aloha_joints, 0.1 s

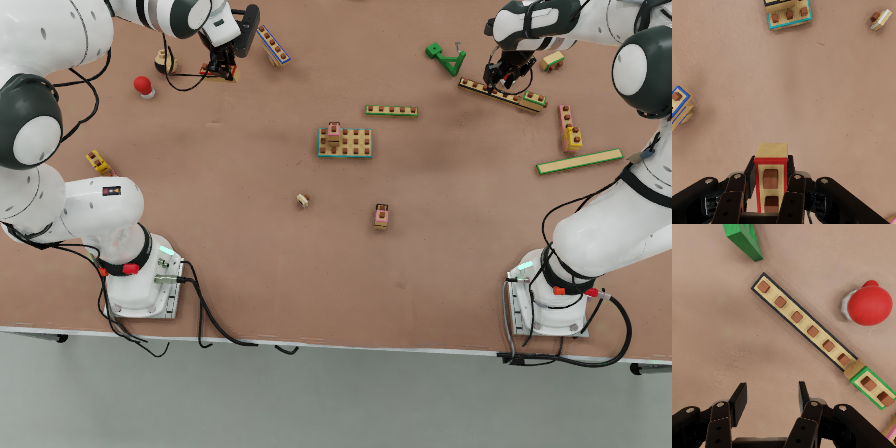R joints 16 13 -6 -127 8 135 -17, 513 -418 115, -8 5 -100, 37 -93 -8, 55. L joints 12 -11 -39 -134 -8 127 79, 434 304 242, 2 -1 -100, -98 18 -2, 32. Camera -307 -3 1138, 36 2 -93, 5 -100 -1
[0.211, -0.200, -0.689, -2.344, -0.143, 2.212, 1.378, 0.36, 0.282, 0.228, -0.106, -2.222, 0.139, 2.357, -0.300, 0.62]

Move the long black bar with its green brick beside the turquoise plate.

[0.251, -0.407, -0.562, -2.433, -0.226, 2.092, 1.323, 0.00, 0.249, 0.238, -0.134, -2.172, -0.100, 2.290, -0.666, 0.62]
